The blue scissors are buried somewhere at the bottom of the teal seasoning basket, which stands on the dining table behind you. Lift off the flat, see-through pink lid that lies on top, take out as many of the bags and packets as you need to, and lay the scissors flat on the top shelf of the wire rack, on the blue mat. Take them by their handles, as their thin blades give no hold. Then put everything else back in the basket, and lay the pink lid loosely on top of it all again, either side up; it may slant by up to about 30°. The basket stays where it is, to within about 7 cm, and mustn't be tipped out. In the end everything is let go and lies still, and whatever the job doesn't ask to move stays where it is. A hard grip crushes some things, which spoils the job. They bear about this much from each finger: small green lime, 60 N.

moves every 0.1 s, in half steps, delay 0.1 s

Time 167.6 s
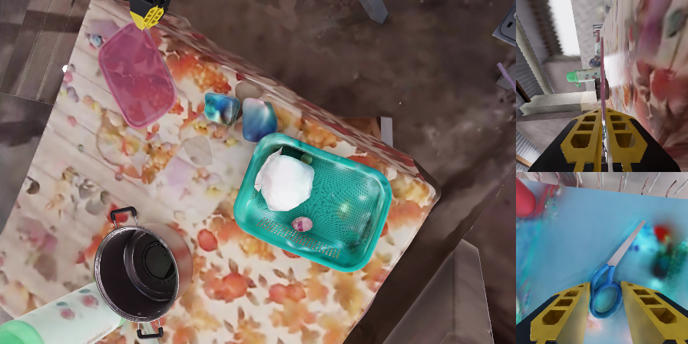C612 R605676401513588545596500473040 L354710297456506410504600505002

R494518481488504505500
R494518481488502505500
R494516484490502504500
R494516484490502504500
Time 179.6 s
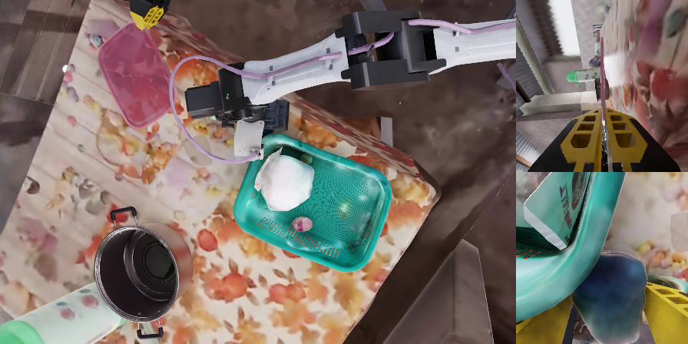C612 R418728247478593471403478501074 L354710297456506410504600505002

R500502500500500500484
R500502500500500500484
R500500500500500500484
R500502500500500500484
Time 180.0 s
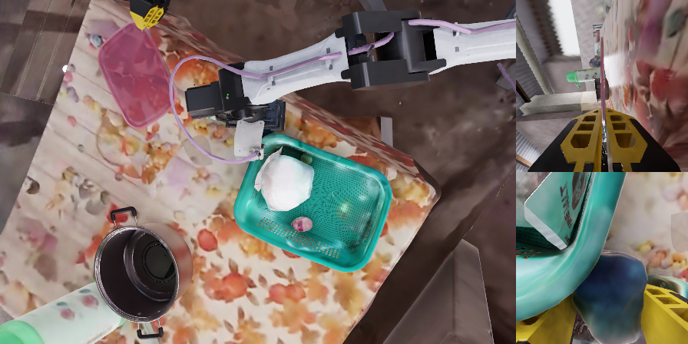C612 R418728247478593471403478501064 L354710297456506410504600505002

R500500500500500500492
R500500500500500500492
R500500503500500500492
R501498507
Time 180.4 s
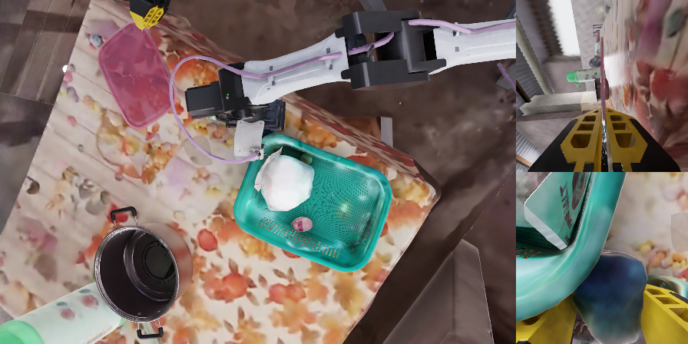C612 R418728247478593471403478501064 L354710297456506410504600505002

R502496517
R503492524
R505486539
R507480550500500503490
R509462551500502506490
R506444543500502508490
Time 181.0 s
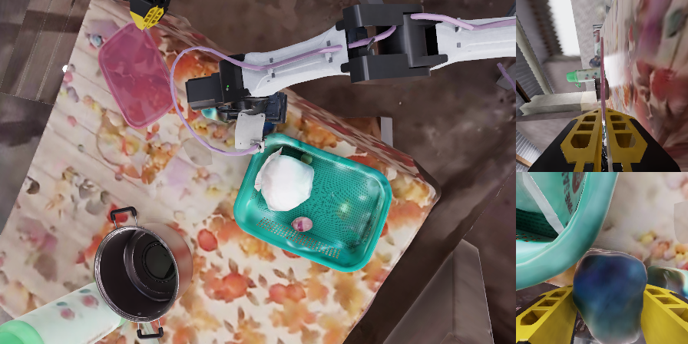C612 R420728254480594472402480503064 L354710297456506410504600505002

R497416527501502516490
R496398514500502518490
R505392506501506516490
R511394503501512510490
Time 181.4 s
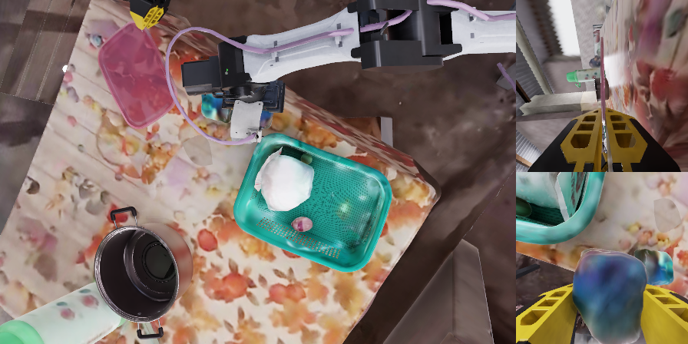C612 R420715257472592473404473505064 L354710297456506410504600505002

R526408493499528501490
R536420481497542494490
R548430460495560488490
R558438442491572484490
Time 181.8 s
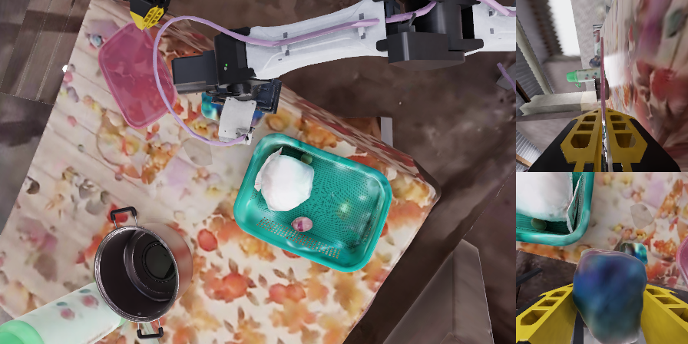C612 R423703257468592477406472519064 L354710297456506410504600505002

R567462431487582479490
R569478433486590478490
R569498436487594477490
R566510436488596478490
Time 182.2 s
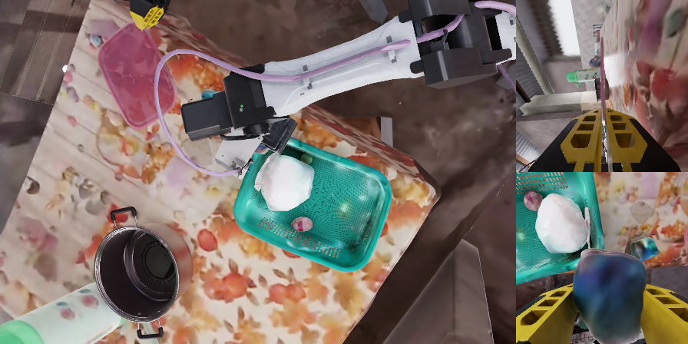C612 R433696244470594484416482551064 L354710297456506410504600505002

R566514436490596482490
R569512436491596487490
R568506441492596491490
R568502444493596495490
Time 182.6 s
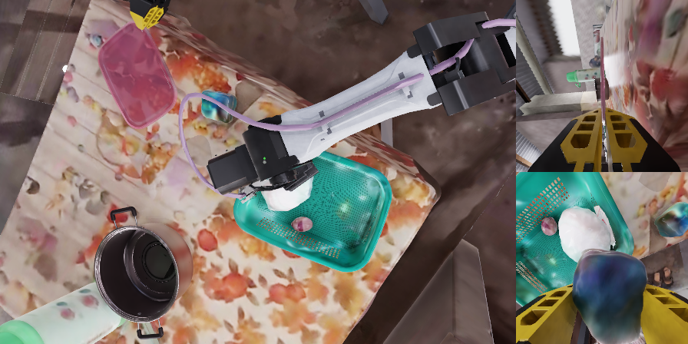C612 R445700232477597493443493582064 L354710297456506410504600505002

R568500453493596501490
R569502457494596503490
R563500465495590507490
R553498469497582508490
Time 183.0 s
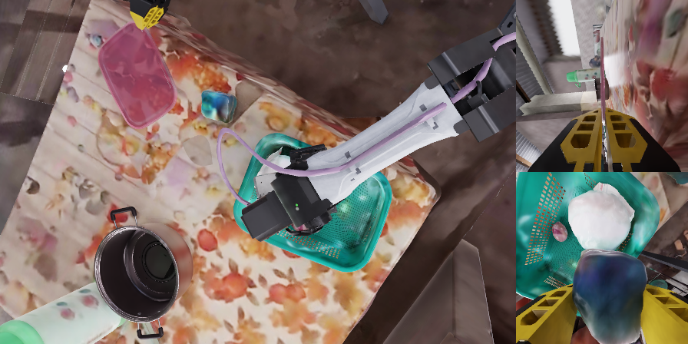C612 R457702222479598500482496598064 L354710297456506410504600505002

R536496484498566510490
R524494494501552510490
R509492508502534509490
R499490511502522509490
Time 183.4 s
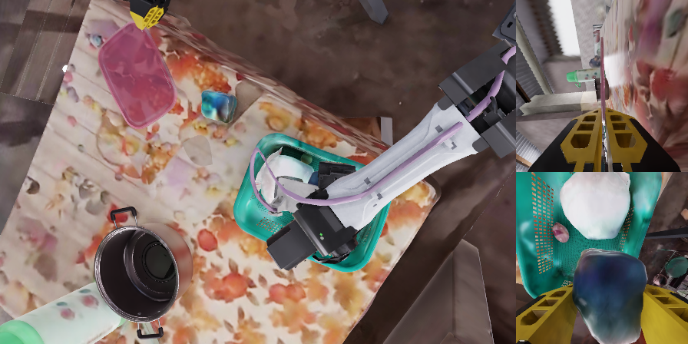C612 R464703217478597505511497599064 L354710297456506410504600505002

R497490511504512507490
R498490510504506507490
R497490508504504507490
R497490508504502507490
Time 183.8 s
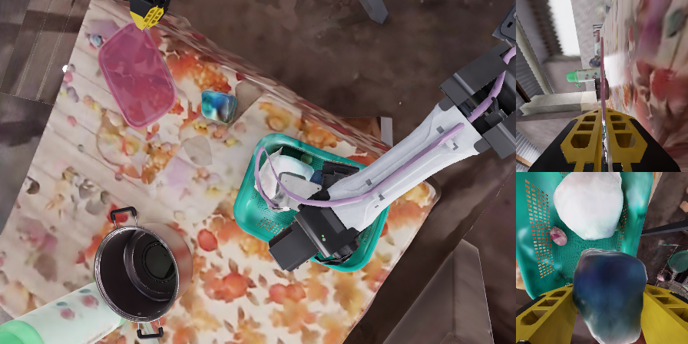C612 R464703217478597507518497598064 L354710297456506410504600505002

R496490504504500507490
R497494503
hold
hold
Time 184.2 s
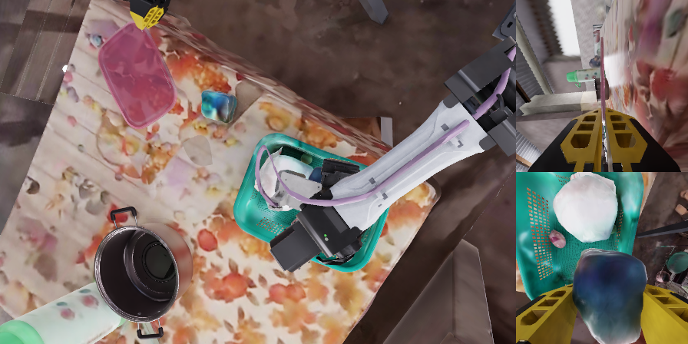C612 R464702218475597509518496598064 L354710297456506410504600505002

hold
hold
hold
hold
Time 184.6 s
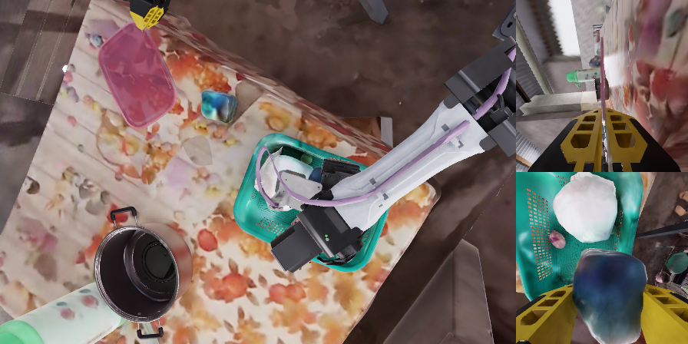C612 R464702218475596509519496598064 L354710297456506410504600505002

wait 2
R500508497
R499516496499502499490
R496536490
R494554484499506499490
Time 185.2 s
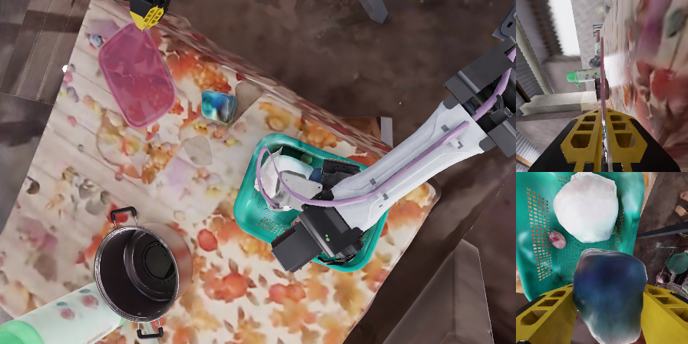C612 R464703218475596509518496598064 L354710297456506410504600505002

R493578480500508497490
R493598477500510497490
R491610478502508496490
R491610484504508496490
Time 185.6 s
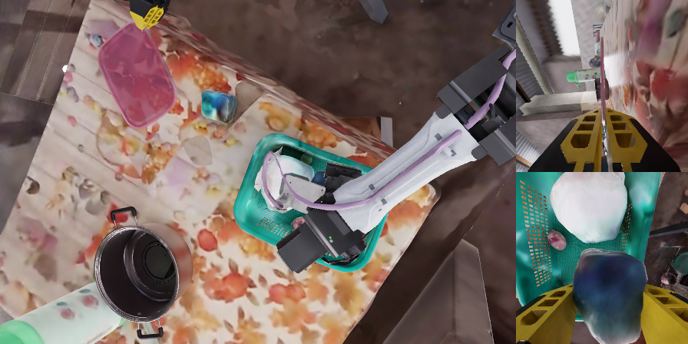C612 R463710216474596508520498598064 L354710297456506410504600505002

R489592488503506497490
R488576489
R492562494
R493556495
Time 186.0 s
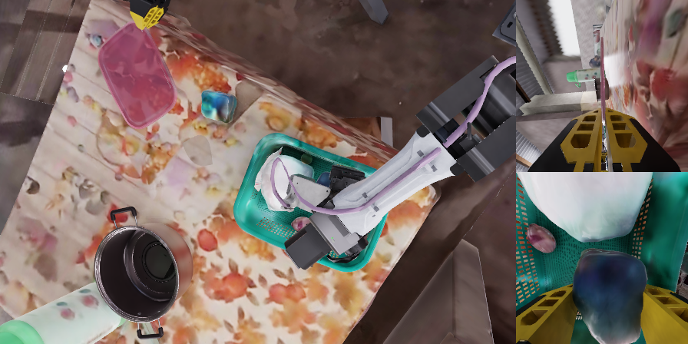C612 R462721214474596508522498598064 L354710297456506410504600505002

R497552500
R500548503504504496490
R501542504504504496490
R503538503504502496490
